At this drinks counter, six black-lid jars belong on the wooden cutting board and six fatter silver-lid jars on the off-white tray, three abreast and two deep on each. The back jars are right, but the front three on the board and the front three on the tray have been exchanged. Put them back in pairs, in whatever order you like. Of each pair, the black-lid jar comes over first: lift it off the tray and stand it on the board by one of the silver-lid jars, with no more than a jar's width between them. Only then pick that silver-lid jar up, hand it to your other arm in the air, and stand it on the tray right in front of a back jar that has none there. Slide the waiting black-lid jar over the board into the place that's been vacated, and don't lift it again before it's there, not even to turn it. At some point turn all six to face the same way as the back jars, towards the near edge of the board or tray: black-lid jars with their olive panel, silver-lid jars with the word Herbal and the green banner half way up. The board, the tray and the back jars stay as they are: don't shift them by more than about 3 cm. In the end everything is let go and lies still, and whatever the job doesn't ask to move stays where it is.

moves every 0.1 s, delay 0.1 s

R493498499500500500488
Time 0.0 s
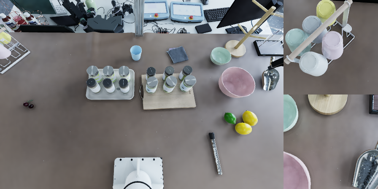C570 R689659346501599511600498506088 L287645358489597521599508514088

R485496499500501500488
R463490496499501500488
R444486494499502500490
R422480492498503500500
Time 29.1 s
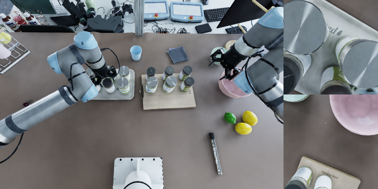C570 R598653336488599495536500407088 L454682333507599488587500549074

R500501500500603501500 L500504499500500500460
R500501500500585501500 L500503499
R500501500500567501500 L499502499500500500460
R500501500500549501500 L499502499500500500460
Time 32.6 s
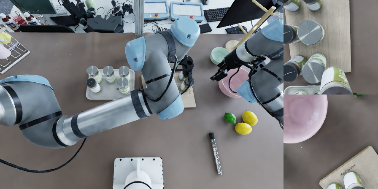C570 R598653336489599508443500418088 L526645316487599502481500402057

L584541481500568500490
L559563486500552500490
L538581491500538500490
L522582494500524500490
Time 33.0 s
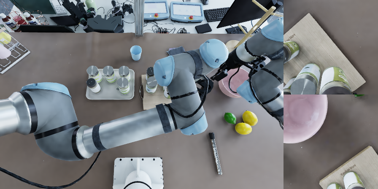C570 R598653336489599508443500418088 L544657312490599509434500425057

L511579497500514500490
L504564498500507500490
L501548499500503500490
L500531499
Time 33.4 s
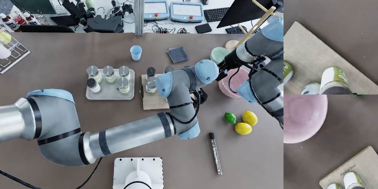C570 R598653336489599508443500418088 L547673312491599510426500433057

L499518499
L499509500
L499504500
L500502500
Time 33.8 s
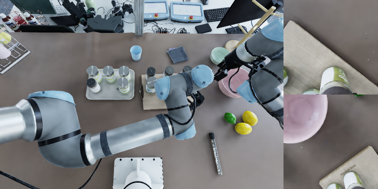C570 R598653336489599508443500418088 L547678311491599510425500433057

hold
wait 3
L499501499500500501514
L499501499500500501513
L498494499500500501513
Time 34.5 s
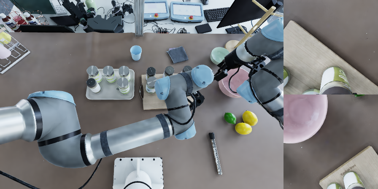C570 R598653336489599508443500418088 L547679312491599510425500433057

L498486499500500500513
L491466499500499500513
L486447500500498499500
L462440500498489498500
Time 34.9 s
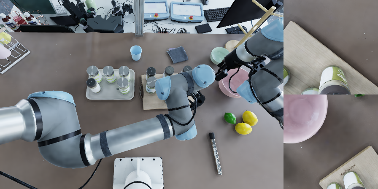C570 R598653336489599508443500418088 L546674311491599510426500433070

L441439500497479497500
L419452499495462493518
L404464498494448491518
R493501500 L394474497494435487518
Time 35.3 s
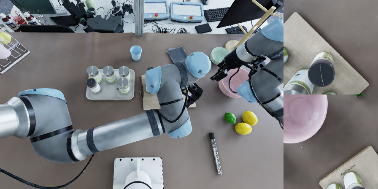C570 R598653336489599508443500418088 L535662311492599507437500422070

R486501501 L388481497495427485518
R465503501 L386484497497422483507
R446505502 L384485497499419482500
R424508502 L384485497502418482500
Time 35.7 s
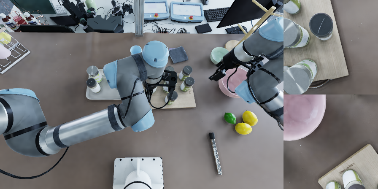C570 R593654336489599508443500418088 L505658311504600501499502400088

R408509502 L384485497505417482500
R397510502500502500500 L384485498508417483500
R391510502500505500500 L384485498511417485500
R394510502500512500500 L389486499513422487500
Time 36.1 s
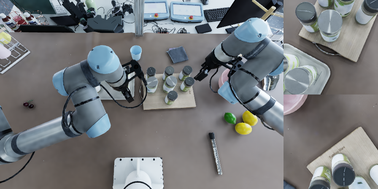C570 R574655337489599508443500418088 L481655310513599510556502417088

R398509502500518500500 L394486499513428490500
R418507501500521500500 L414488499512443492500
R435506500500521500500 L433490498509456495500
R458504500500516500500 L457493499506472497500
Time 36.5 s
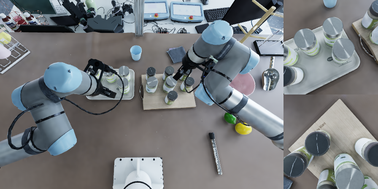C570 R551658338490599509433500426088 L456653311509596528593501463088

R475503500500511500500 L474495499504483498500
R486501500500506500500 L486497499502491499500
R493501499500503500500 L493498499501496500500
R496501499 L497498500
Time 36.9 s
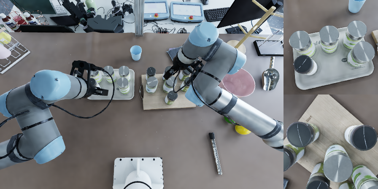C570 R543658338491599510426500433088 L448652310506594533598501481088

R498501499
hold
hold
hold
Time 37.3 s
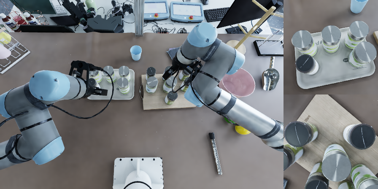C570 R542658338491599511425500434088 L447651310505594533598501482088

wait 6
R503505498
R505510495
R509526491
R512542487
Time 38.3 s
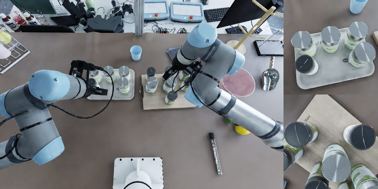C570 R543659337491599510425500434088 L448651310505594533598501482088

R510550488
R509555491
R506547494
R504537496
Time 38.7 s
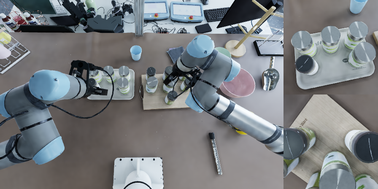C570 R545670335491599510425500434088 L448651310505594533598501482088

R502525498
R501515499
R501509499500500500460
R501505499500500500460
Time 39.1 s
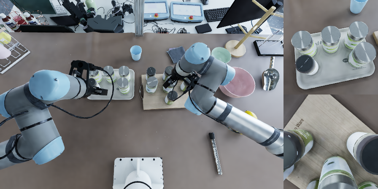C570 R545677334491599510425500434088 L447651310505594533598501482088

R501503499500500500460
R501502500
R501496499500500500460
R500490499500500500460
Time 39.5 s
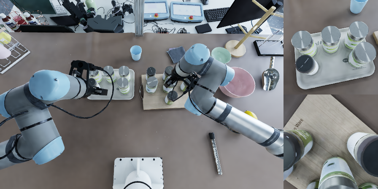C570 R545677334491599511425500434065 L447651310505594533598501482088

R501475498500499500460
R500459497500498500460
R500439496500487500490
R499424495500477500490
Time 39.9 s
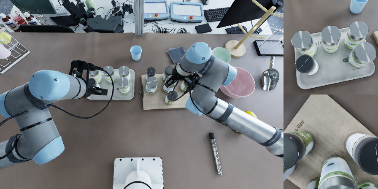C570 R546673333491599510426500433065 L447651310505594533598501482088

R491415495500458500490
R485411495500443500490
R467421497500429501490 L505500501504500499500
R452432500500419501490 L509501502509500498500
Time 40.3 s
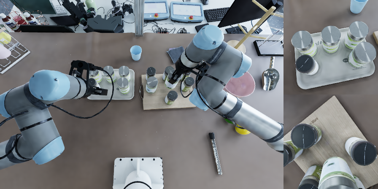C570 R544655332489599507449500414065 L447651310505594533598501482088

R434452503500413501490 L522501505519500496500
R421469506500410501490 L534501507528500494500
R411482508500407501490 L551501510535500493500
R403490510500404501490 L564501512540500492500
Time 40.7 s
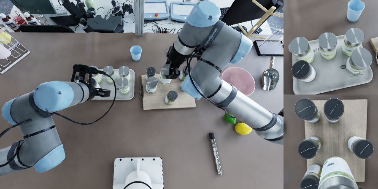C570 R532643332487599498511500401065 L452652312507589546598501482088

R397495509500401501490 L573501513542500492500
R394497510499398501490 L580501514544500491500
R398498509499403501490 L575500512538500492500
R403498508499407501490 L569500510533500493500
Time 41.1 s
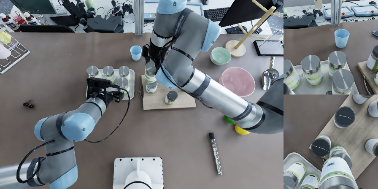C570 R512643335491599490572500430065 L468653315513568573598501482088

R419498507499421501490 L553500507523500495500
R434497505499436501490 L540500505514500497500
R454496503500456500490 L526500503508500498500
R472496501500473500490 L515500501504500499500
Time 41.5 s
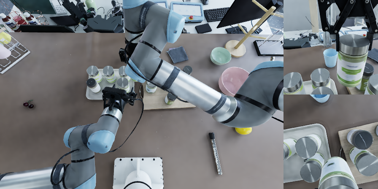C570 R494643337498599486599500487065 L482653317516549585598500482088

R485496500500486500490 L509500501
R492496500500493500490 L504500500
R495496499500497500490 L502500500
R497496499
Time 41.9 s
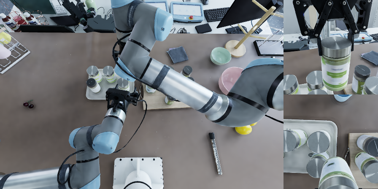C570 R489643337501599486600500504065 L485653318516547587598500482088

R498497499
R499498500
hold
hold
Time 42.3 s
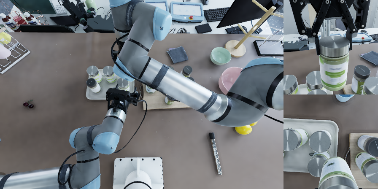C570 R488642337501599486600500505065 L485653318516547587598500482088

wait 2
L501500507
L503500514
L506500533
L509500550
L510500559
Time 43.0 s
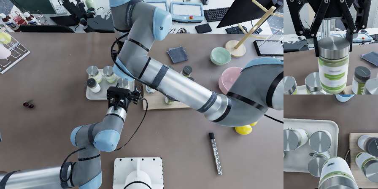C570 R488642337501599486600500504065 L486653322516547587598500482088

L511500564
L509500554
L507500543
L504499528
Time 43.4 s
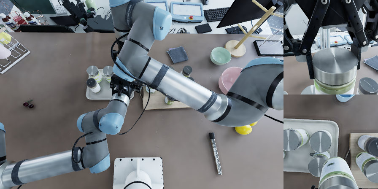C570 R488642337501599486600500504065 L489653336516547587598500482088

L502499517
L501499510500499500460
L500499505500499500460
L500500503500500500460
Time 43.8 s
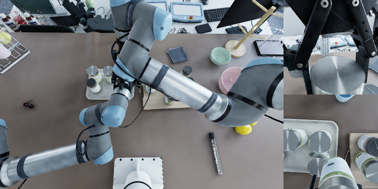C570 R488642337501599486600500504065 L490653340516547587598500482088

L499500502
L499500501500500500460
L500500500500500500460
R498499499 L499500500500500500460
